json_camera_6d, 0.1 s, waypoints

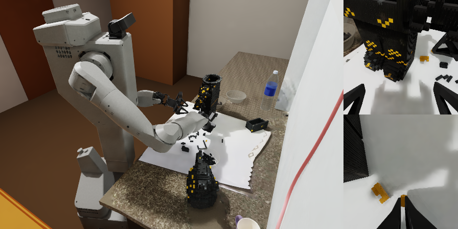R 267 105 1494, 43 40 81, 71 41 -57, 5. L 107 -40 1550, 92 35 16, -7 58 -81, 89. Camera 964, 0 -83 -56
{"right": {"position": [0.267, 0.105, 1.494], "rotation": [0.563, -0.820, 0.102, 0.707, 0.413, -0.574], "gripper": 0.005}, "left": {"position": [0.107, -0.040, 1.550], "rotation": [0.378, -0.739, -0.558, -0.073, 0.577, -0.814], "gripper": 0.089}}

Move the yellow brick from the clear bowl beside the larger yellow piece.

{"right": {"position": [0.271, 0.111, 1.503], "rotation": [0.561, -0.821, 0.112, 0.708, 0.405, -0.578], "gripper": 0.000}, "left": {"position": [0.107, -0.041, 1.552], "rotation": [0.380, -0.738, -0.557, -0.073, 0.576, -0.814], "gripper": 0.089}}
